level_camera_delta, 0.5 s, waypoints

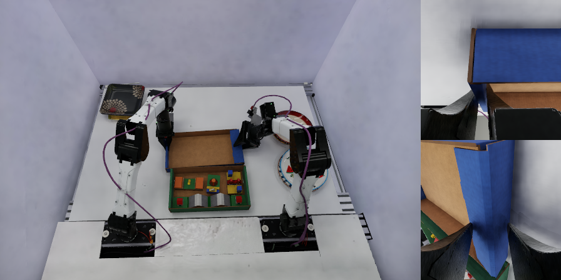R 136 916 522, -66 74 17, 75 66 2, 42. L -192 925 515, 1 97 -25, 100 1 8, 8. Camera 953, 0 86 51, 100 -1 0

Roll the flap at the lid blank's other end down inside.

R495485501504499503499 L499500500500500500492
